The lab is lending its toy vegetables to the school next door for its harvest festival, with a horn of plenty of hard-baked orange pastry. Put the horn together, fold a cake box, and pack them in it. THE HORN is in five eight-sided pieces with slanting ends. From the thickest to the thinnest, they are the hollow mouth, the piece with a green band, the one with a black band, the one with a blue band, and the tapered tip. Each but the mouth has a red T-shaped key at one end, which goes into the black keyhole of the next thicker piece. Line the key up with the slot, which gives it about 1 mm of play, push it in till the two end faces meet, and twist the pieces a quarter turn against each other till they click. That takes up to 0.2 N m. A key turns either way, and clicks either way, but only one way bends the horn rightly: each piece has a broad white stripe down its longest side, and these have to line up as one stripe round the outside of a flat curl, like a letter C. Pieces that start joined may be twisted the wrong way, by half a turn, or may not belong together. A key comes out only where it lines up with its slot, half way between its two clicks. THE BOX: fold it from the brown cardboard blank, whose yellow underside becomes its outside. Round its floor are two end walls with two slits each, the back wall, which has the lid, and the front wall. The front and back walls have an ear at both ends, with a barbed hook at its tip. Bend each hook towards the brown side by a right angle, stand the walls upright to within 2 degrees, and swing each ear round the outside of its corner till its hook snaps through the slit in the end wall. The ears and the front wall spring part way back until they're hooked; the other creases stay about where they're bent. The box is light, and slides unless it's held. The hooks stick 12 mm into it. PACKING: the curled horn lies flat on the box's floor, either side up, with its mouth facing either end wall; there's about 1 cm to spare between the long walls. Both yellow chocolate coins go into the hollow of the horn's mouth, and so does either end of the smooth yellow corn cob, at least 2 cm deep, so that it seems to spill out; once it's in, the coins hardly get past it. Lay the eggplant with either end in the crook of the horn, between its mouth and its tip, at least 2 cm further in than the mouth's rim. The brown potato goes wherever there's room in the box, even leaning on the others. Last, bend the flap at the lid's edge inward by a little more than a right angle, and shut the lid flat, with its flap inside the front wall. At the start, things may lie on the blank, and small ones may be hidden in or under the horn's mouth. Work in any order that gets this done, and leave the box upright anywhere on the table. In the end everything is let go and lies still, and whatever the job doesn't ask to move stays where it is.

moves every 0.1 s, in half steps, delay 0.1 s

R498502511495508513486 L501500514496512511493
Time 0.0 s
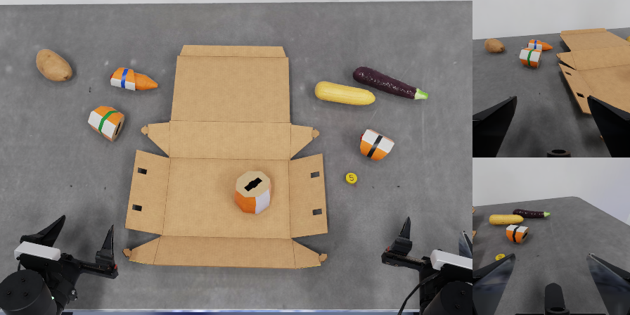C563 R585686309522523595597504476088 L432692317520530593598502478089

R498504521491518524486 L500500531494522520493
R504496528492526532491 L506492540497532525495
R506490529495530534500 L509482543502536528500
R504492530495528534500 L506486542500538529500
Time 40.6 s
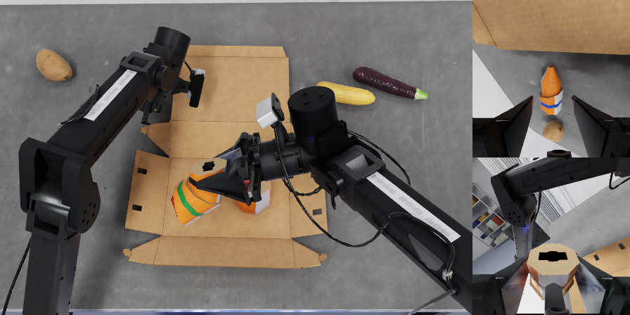C563 R486651317403522487502558581049 L450697397469578554478549416048

R508490478510490498490
R506490480508490498490
R506490480508490498490
R506490480510490498490
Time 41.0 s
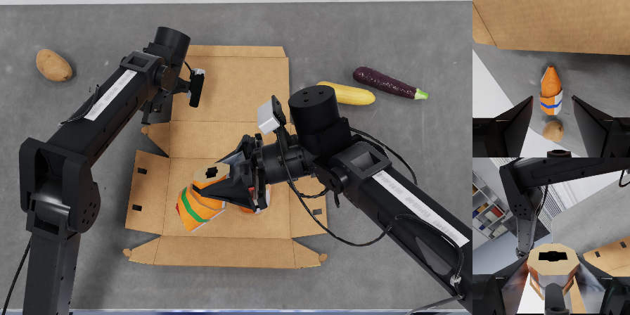C563 R487650315404524484500555583049 L450697397469578554478549416048

R505490483508492498490
R504492487504494499490
R502492491
R501492496
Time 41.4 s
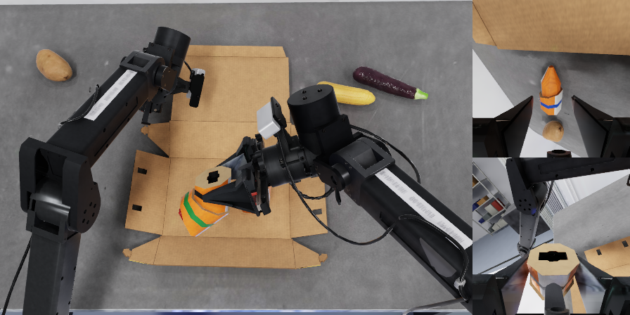C563 R488650313405527482499553585049 L450697397469578554478549416048

R501492496
R501492496
R499494496
R500496498
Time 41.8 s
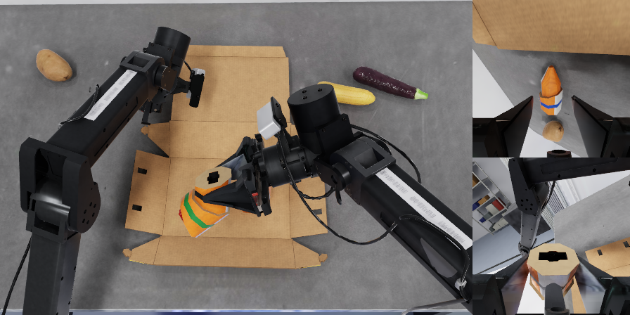C563 R488649312405526481498552585049 L450697397469578554478549416048

hold
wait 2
L497512505511496506500
L492524512523492512500
L491528518529492515500
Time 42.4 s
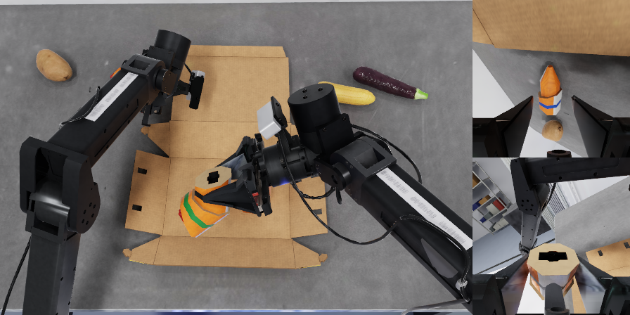C563 R488649312405526481497552585049 L448701397465575556477552417048

L493518524533492512500
L490514531528494509500
L488514531520496506500
L491516524511498506500
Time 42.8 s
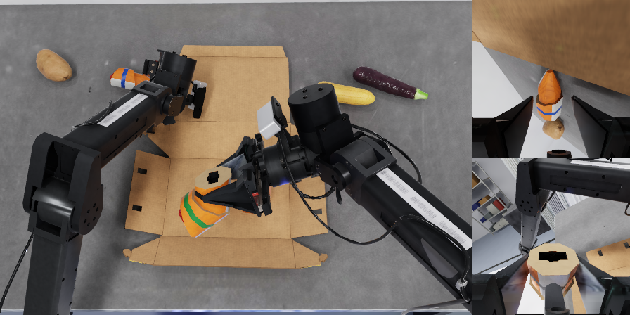C563 R488649312405526481497552585049 L447704401459563565477562425048

L485514519507500503500
L487512519
L489510516
L495512515
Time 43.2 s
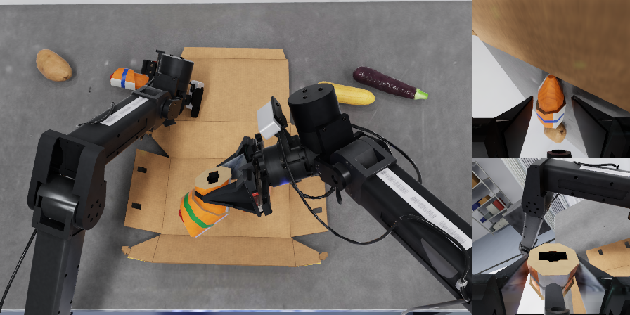C563 R488649312405526481497552585049 L444708405457560567477564427048

L497508515
L495512513
L492514512
L495514507
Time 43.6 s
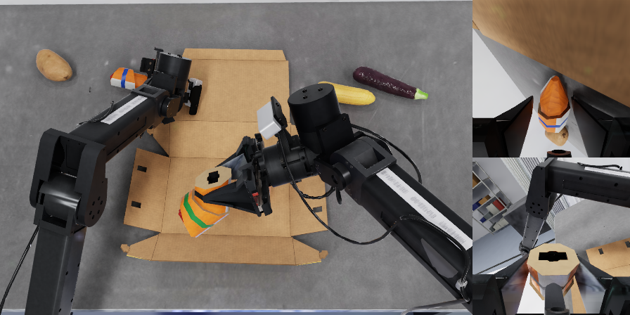C563 R488649312405526481497552585049 L443707407456559568477566428048

L499514504
L500514502
L500514500498502500460
L500514500498500498460
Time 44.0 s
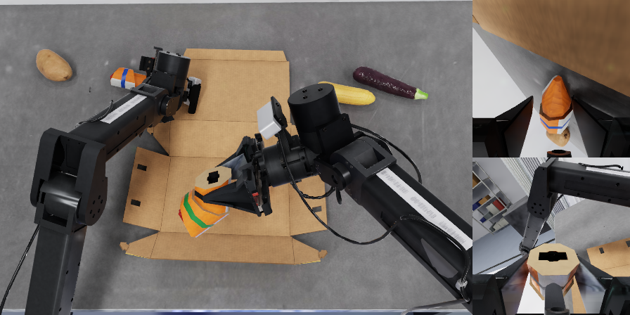C563 R488649312405526481497552585049 L443708408456559568476565428035

L500514500498500498466
L500512500498500498467
L500512498498502498467
L502512498498502498467
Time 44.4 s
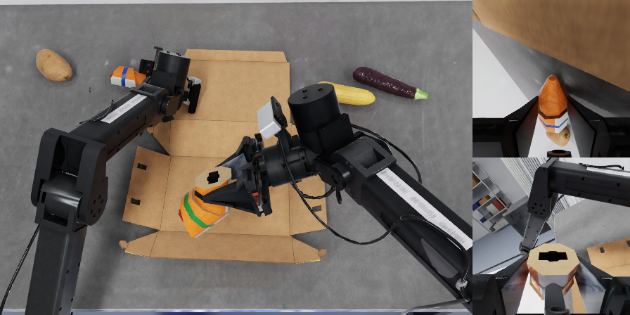C563 R488649312405526481497552585049 L443708408456558568476565428034

L502512498
L502512498
L502512498
L502512498
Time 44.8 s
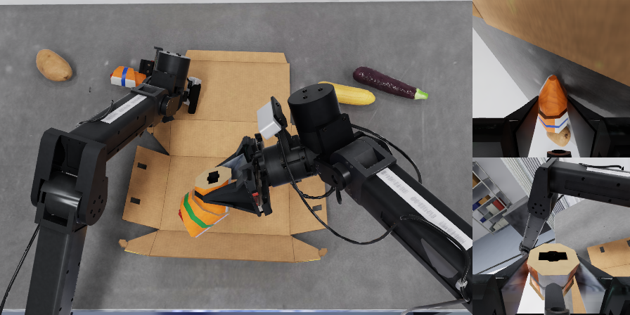C563 R488649312405526481497552585049 L443708408456558568476565428034

L502512498
L502512498
L502512498
L502512498
L495490493
L490470490498504498490
L479458478498512498490
L469446469500518502490
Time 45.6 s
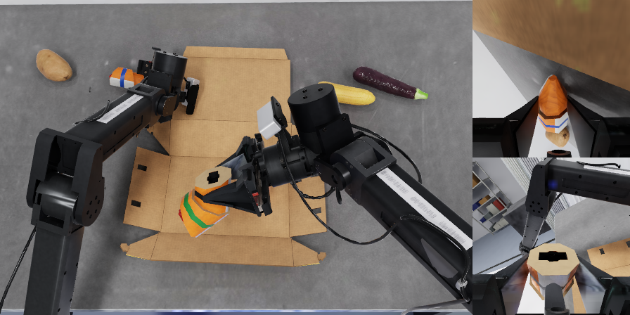C563 R488649312405526481497552585049 L442707406458561568475564427034

L462442465504528501490
L460444461506534501490
L475458478506526501490
L475462478509528502490
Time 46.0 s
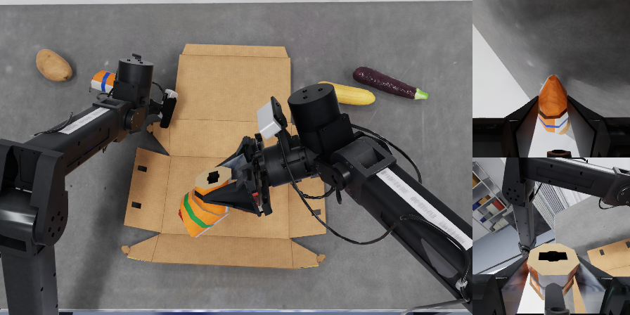C563 R488649312405526481497552585049 L433700398470562573464564432034

L470466463506536501490
L474466473506526501490
L469468476509528502490
L468482462507536503490
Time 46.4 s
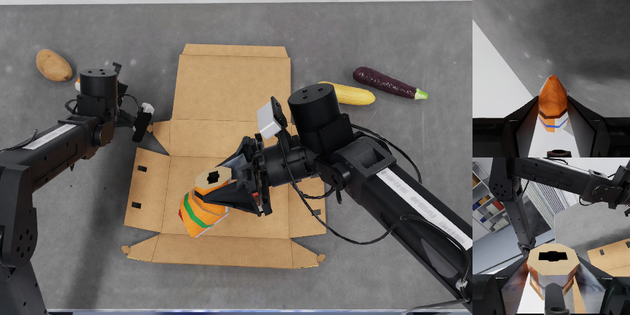C563 R488649312405526481497552585049 L429698392482561577455564438034

L476486470504528501490
L472486473509528502490
L474494462509536502490
L474496471507528503490
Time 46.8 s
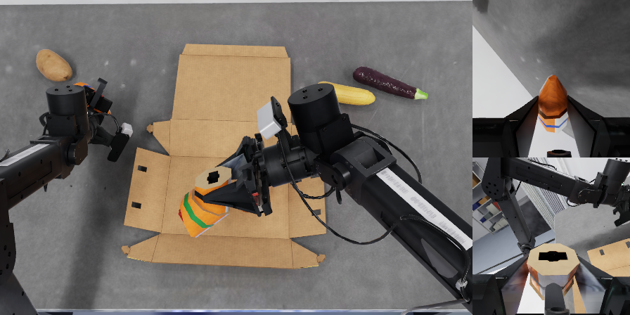C563 R488649312405526481497552585049 L422700382500562579444565449034

L477494476507526503490
L483496475507528503490
L478500474506526501490
L484504483507520503490
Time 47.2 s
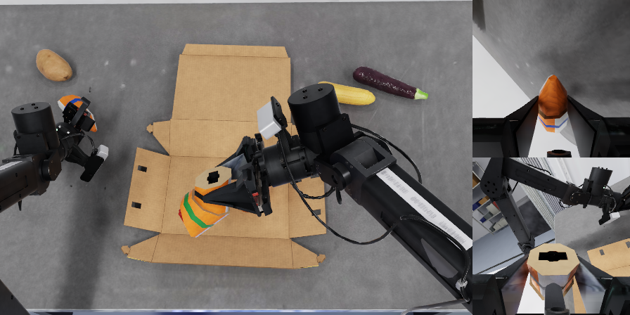C563 R488649312405526481497552585049 L417702377511561578438566457034

L494504491507516503490
L496506493507512503490
L497504495505510503490
L498500498505506503490
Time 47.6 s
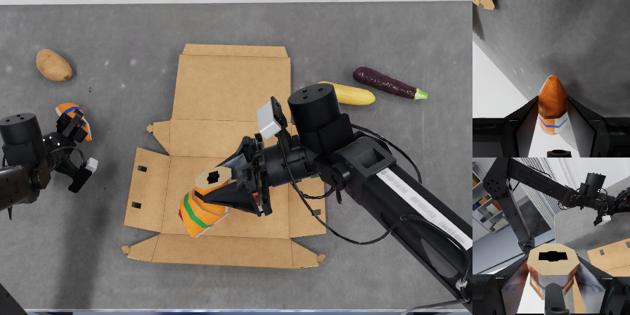C563 R488649312405526481497552585049 L416706374517560578435566463034

L500500502504504501490
L500502502
L500504502
L500502502
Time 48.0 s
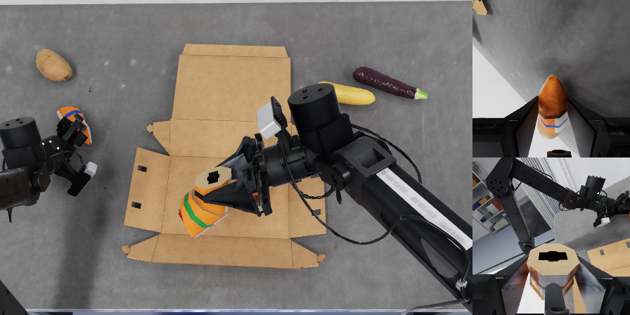C563 R488649312405526481497552585049 L416708374518560578435566463034

L500496502
L502496500
L502496500
L502496498
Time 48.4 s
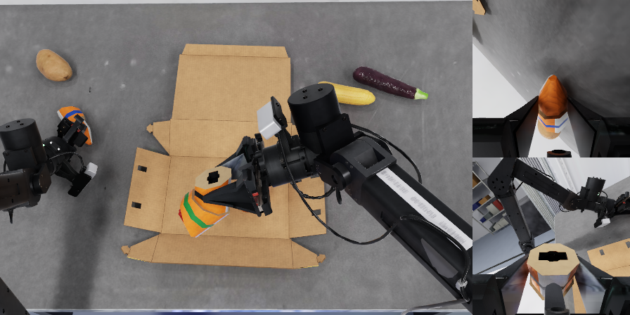C563 R488649312405526481497552585049 L416708375518559579435567465034

L502496498
L502496498
L502496500
hold
hold
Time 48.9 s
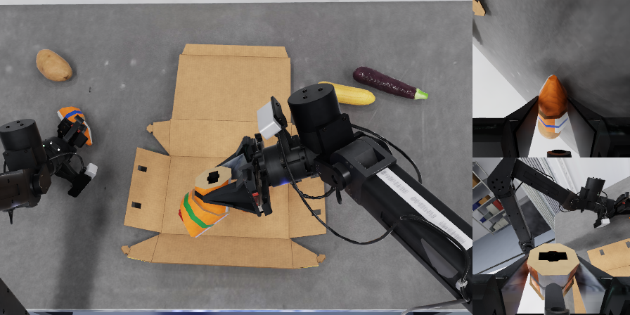C563 R488649312405526481497552585049 L416708374518559578434567465034

hold
hold
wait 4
L498498500502500502514
L498498500502500502512
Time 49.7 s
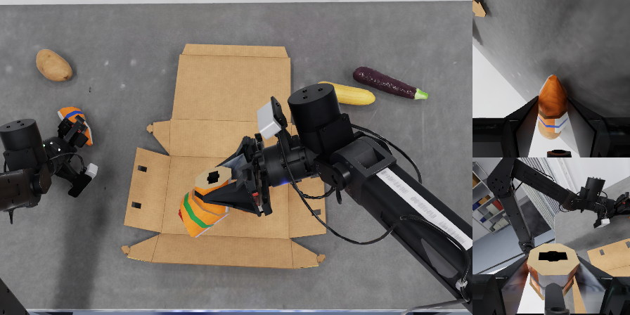C563 R488649312405526481497552585049 L416708374518559579434566465035

L498498500500500500510
hold
hold
hold
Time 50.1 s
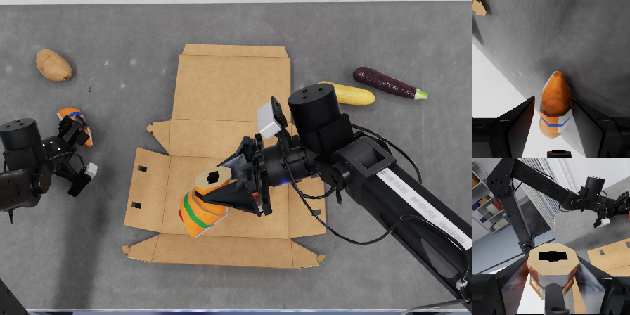C563 R488649312405526481497552585049 L416707375518559579434566465044

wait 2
L498486480497500505500
L496470460492498512500
L499472465486494521514
L505486476479492529514
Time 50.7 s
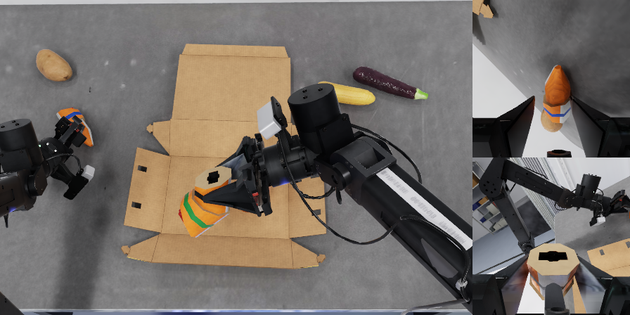C563 R488649312405526481497552585049 L415703371514561578431563463047

L511498485474492532509
L510496490474492534500
L511496492475490536500
L511498492473490536500
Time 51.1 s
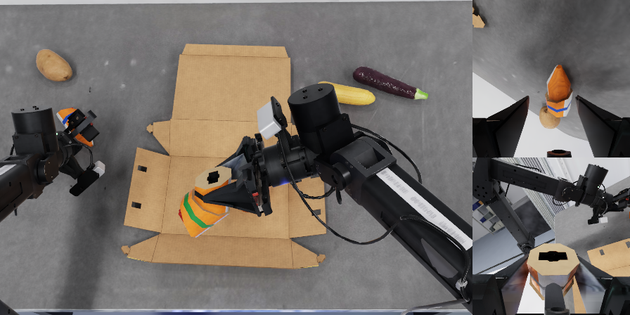C563 R488649312405526481497552585049 L418701369498573569423542453059

L509498492473490536500
L506500491473490536500
L508498490473490536500
L508496490473488536500
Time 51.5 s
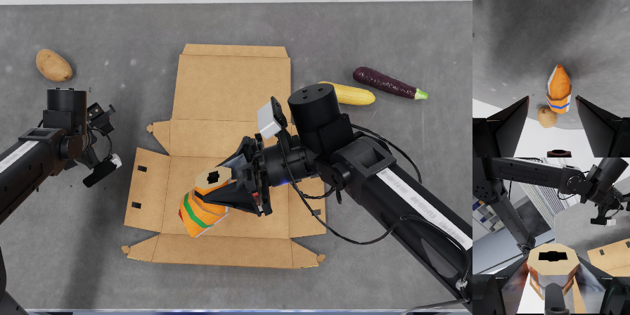C563 R488649312405526481497552585049 L420700369476580555418513444059

L508496488473488536500
L507496486473488536500
L502498487482492524500
L496502489492496512500
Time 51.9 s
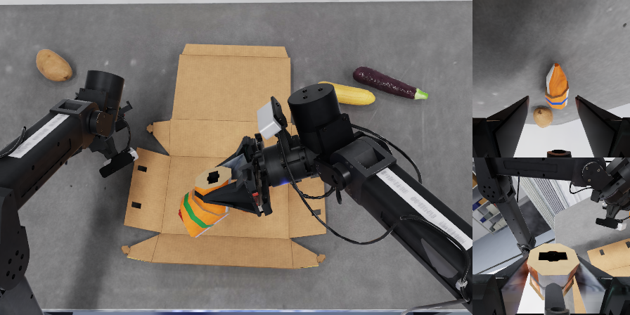C563 R488649312405526481497552585049 L422699368457580541421489439059

L493502495
L498502498
L498502498
hold
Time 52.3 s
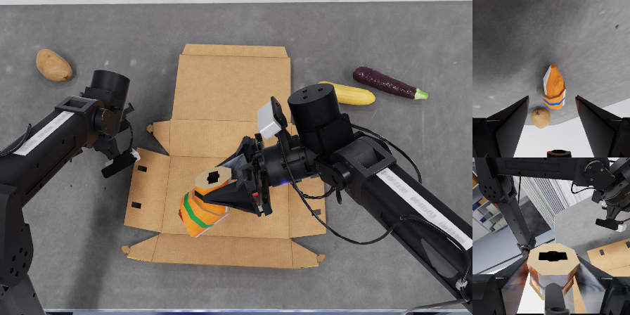C563 R488649312405526481497552585049 L422699368456580541422488439059

hold
hold
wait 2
L487522507506500499500
L476540513509498496500
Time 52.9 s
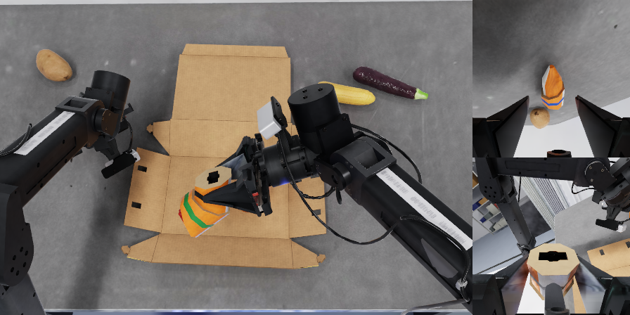C563 R488649312405526481497552585049 L421700367455580541422488439059

L471544518511498496500
L482530520509500494500
L489524518507502496500
L491522516505502497500
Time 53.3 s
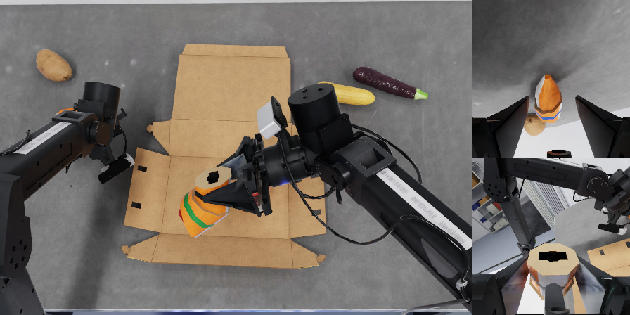C563 R488649312405526481497552585049 L416707369456578544423492436059

L491520514
L493516514
L494514511
L496514509
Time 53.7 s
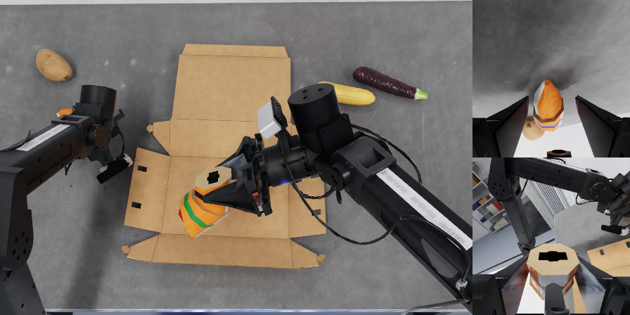C563 R488649312405526481497552585049 L414711372456578544423493436059

L494512509
L494512509
L496510509
L499506506
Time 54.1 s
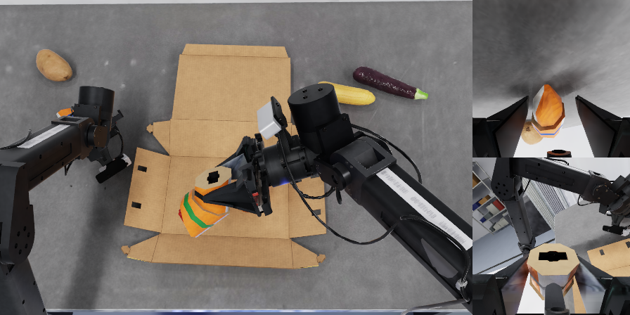C563 R488649312405526481497552585049 L413713373456578545424493436059

L503500505
L502500502502502498460
L502500502502502498460
L500500502502502498460
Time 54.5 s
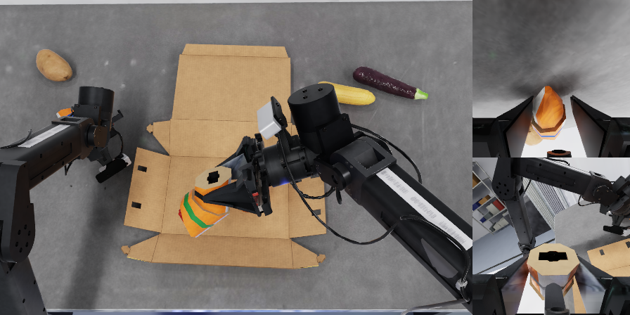C563 R488649312405526481497552585049 L413713373456578545423494436040

L500500502500502500467
L500500502500500500467
L500500500500500500467
hold
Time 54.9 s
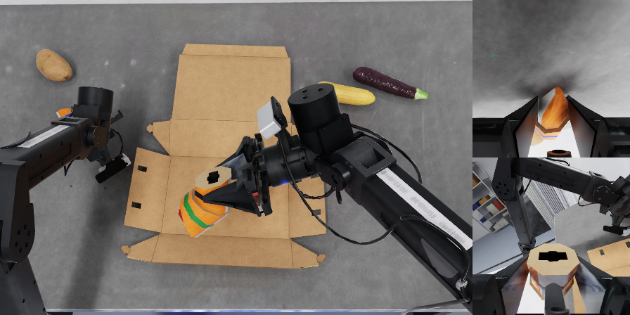C563 R488649312405526481497552585049 L413713373457578545423494437034

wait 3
R495490497512490498490 L489472498502500498490
R493478493521480494490 L476446495
R495488493517482495490 L477450496
R496508489517480493490 L479464498507496495490
R492514489521476492490 L480478494510494488490
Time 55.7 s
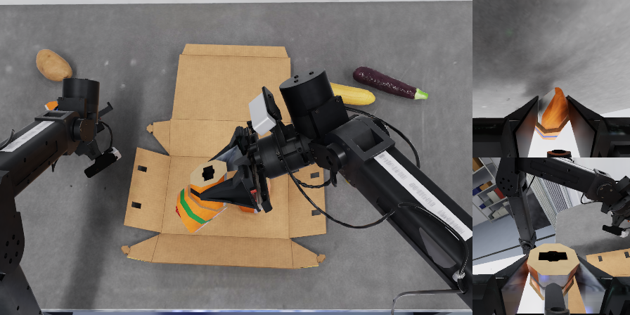C563 R487644312408530475490542590049 L410706373458578547423497436034

R489524488527470491490 L487474498518488480490
R491536487528470488490 L499474506524484475490
R494546489530470486490 L516476509527482470490
R494546489530470488490 L518476511528482468490
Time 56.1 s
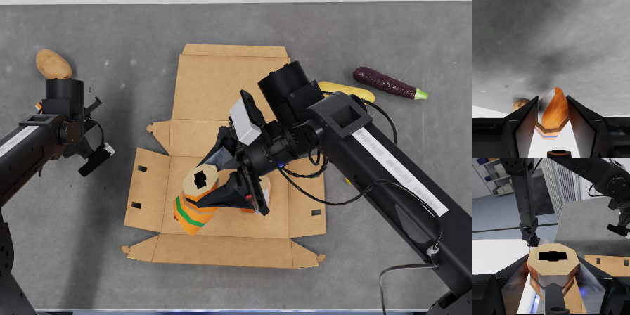C563 R484648310416541465473525593049 L409701373466578553429515431034

R494548489528470488490 L518472511528480468490
R494548489528470488490 L519470513528482466490
R494546489528470488490 L518470511528482466490
R494546489528470488490 L518468511527482464490
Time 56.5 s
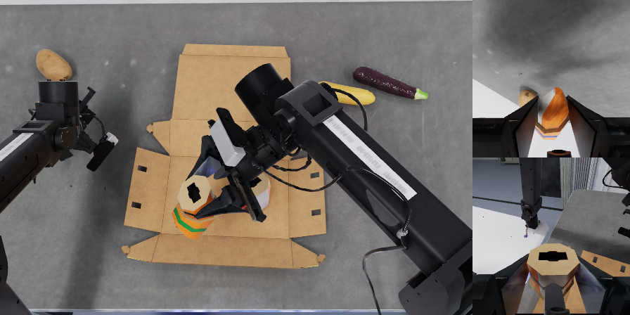C563 R482655308426553459457509590049 L412697374474575561442539428034

R494546491528470488490 L520466510525484464490
R494546491528470486490 L520464510525484462490
R499534494516480491490 L522464508525484460490
R503520495505492493490 L520464506525484460490
